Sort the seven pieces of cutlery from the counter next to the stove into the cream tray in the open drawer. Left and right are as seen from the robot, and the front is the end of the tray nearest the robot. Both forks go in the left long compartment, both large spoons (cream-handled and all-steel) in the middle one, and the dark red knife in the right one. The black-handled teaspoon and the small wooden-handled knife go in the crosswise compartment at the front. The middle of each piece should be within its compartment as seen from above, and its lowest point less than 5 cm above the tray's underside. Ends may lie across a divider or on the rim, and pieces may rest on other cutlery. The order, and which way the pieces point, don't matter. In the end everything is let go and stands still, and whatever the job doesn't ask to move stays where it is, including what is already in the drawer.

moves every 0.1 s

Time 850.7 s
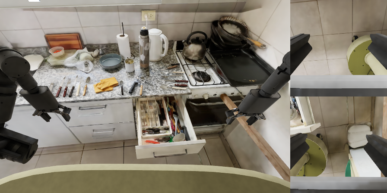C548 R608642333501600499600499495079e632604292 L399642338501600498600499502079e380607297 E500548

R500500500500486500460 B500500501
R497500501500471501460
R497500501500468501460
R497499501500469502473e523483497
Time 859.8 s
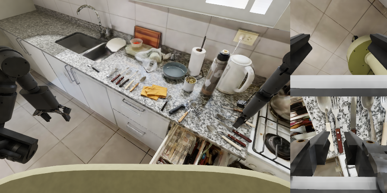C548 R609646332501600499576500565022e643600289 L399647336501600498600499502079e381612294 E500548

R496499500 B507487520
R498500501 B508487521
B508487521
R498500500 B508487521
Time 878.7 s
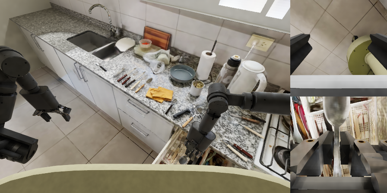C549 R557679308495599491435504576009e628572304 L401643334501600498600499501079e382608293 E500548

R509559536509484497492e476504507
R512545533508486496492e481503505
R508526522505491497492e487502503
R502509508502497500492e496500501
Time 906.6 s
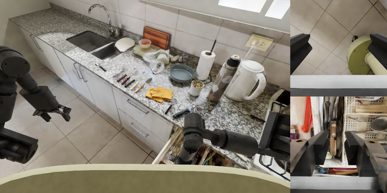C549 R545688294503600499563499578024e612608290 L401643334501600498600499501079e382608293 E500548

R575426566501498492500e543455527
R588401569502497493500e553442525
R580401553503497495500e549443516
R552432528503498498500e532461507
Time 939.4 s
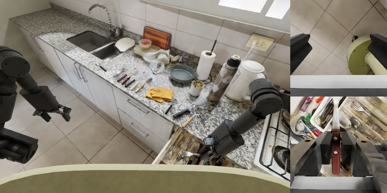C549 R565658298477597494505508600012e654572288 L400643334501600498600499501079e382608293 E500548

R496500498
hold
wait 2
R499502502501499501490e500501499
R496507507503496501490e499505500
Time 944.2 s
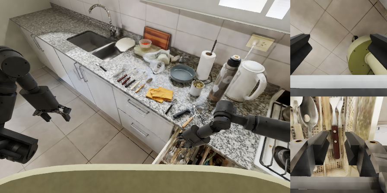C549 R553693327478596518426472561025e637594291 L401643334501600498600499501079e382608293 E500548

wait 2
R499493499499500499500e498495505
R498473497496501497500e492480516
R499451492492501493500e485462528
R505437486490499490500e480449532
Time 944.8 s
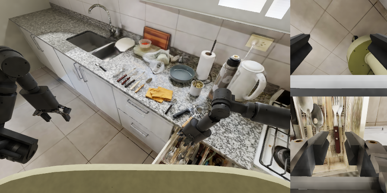C549 R554678325486599510425483564025e633584298 L401643334501600498600499501079e382608293 E500548

R512433482491498488500e480443528
R516441481493499487500e482448520
R513461487496499491500e488466511
R505485496499499497500e496487503
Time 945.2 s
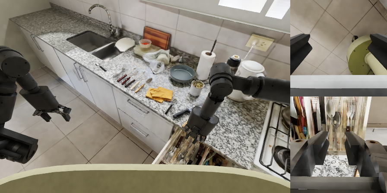C549 R558658318500600500422499563025e627566306 L401643334501600498600499501079e382608293 E500548

R501497500
hold
hold
hold
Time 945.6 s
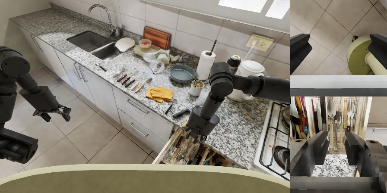C549 R558658318500600500422500563025e627566306 L401643334501600498600499501079e382608293 E500548

hold
hold
hold
hold
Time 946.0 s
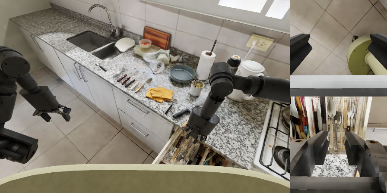C549 R558658318500600500422500563025e627566306 L401643334501600498600499501079e382608293 E500548

hold
hold
hold
hold
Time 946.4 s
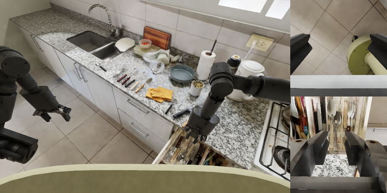C549 R558658318500600500422500563025e627566306 L401643334501600498600499501079e382608293 E500548

done
